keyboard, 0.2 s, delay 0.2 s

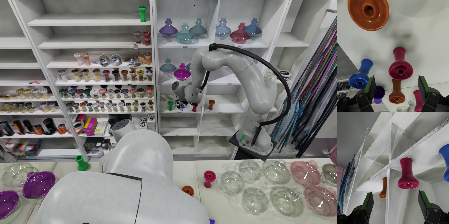R 212 1009 1289, 47 80 37, -64 3 77, 81. L -79 796 463, 26 96 -6, 20 1 98, 79. Camera 1136, 0 65 76, 100 0 0

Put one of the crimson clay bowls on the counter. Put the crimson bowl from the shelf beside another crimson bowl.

R> d1 f6 w4 L> d1 f2
